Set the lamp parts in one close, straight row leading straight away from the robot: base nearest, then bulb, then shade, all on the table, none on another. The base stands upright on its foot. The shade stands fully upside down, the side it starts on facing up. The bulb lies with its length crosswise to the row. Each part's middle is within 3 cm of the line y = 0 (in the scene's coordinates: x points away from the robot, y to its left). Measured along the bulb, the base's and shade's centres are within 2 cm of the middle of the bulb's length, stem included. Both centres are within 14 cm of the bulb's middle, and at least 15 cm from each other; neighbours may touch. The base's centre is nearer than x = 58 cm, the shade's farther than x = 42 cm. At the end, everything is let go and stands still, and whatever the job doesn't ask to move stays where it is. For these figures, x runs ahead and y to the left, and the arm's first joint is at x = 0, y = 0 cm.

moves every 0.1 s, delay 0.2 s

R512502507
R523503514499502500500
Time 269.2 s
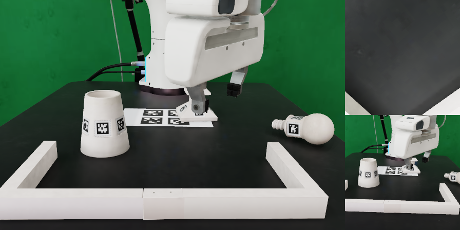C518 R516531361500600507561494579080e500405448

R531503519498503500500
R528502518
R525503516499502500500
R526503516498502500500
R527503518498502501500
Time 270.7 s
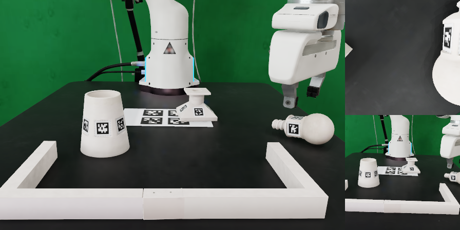C518 R560537387500600501570499572080e514403454

R507502504
R507501504
R508501504499501500500
R510501506
R507502505
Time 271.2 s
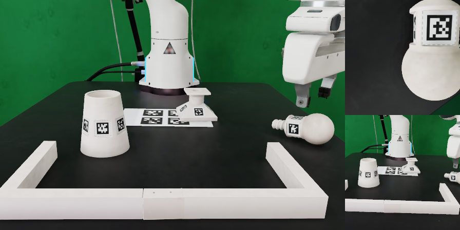C518 R565537390500600501571499571080e517404455

R505502503
R506501502
R507501503499501500500
R506500502
R503501501
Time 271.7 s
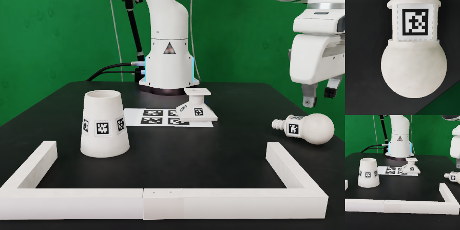C518 R568538392500600500571500570080e518404455

hold
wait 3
R500511500500499500500
R499522500500498500500
R499519499
R500513498
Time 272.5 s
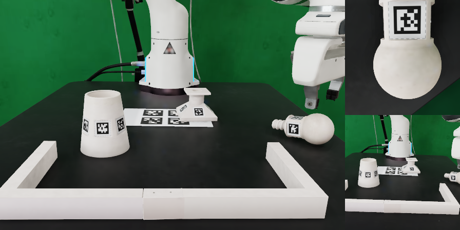C518 R568542393500600500570500571080e520405453

R501509499
R500514501
R500513499
R500508498
R501506499
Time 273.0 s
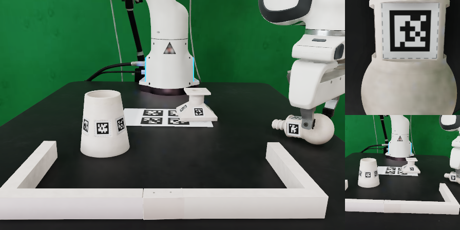C518 R568550393500600500570500571080e522410449

R501507500
R500507499
R500507499
R501506499
R501503500
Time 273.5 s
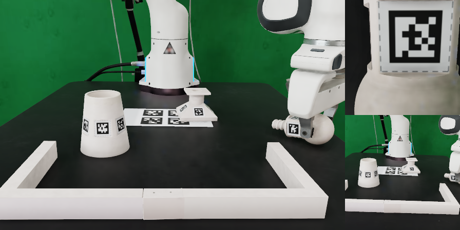C518 R568553393500600500570500571080e524412446

hold
hold
hold
R500499500500500500460
R500499500500500500460
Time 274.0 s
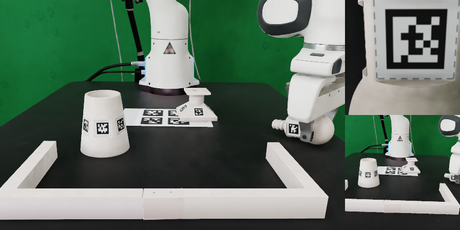C518 R568554393500600500570500571080e524413446

R500499500500500500460
R500499500500500500460
R500499500500500500460
R500500500500500500460
R492494500500497500490
